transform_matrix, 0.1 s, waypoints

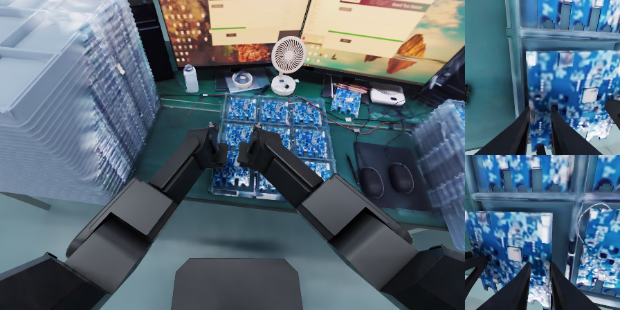R 540 -24 66, 10 21 -97, -8 -97 -22, 23. L 542 71 59, 5 -23 -97, -6 -97 22, 23. Base. Camera 216 25 677, 51 0 -86, 1 -100 0
right matrix: 0.991 -0.084 0.103 0.540 -0.104 -0.971 0.214 -0.024 0.082 -0.223 -0.971 0.066; gripper: 0.023
left matrix: 0.997 -0.061 0.047 0.542 -0.049 -0.973 -0.227 0.071 0.060 0.224 -0.973 0.059; gripper: 0.023
base: 0.000 0.000 0.000

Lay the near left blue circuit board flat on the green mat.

right matrix: 0.991 -0.065 0.116 0.540 -0.088 -0.974 0.207 -0.019 0.100 -0.216 -0.971 0.068; gripper: 0.022
left matrix: 0.996 -0.078 0.050 0.542 -0.066 -0.973 -0.222 0.068 0.066 0.218 -0.974 0.062; gripper: 0.022
